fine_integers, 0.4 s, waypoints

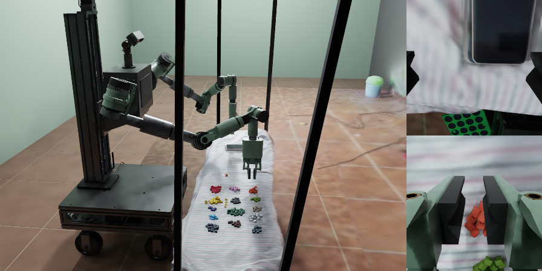R 584 -138 55, 3 0 -100, 100 -6 3, 14. L 467 378 98, 1 0 -100, 9 -100 0, 75. Camera 515 -1774 859, -10 93 -34, 99 11 0
58403,-13751,5549,22747,21431,340,1362,46735,37824,9843,31351,1407,102,7520

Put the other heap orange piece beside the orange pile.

45657,-5754,5601,26162,17314,-97,1253,46751,37821,9860,31352,1407,109,7540
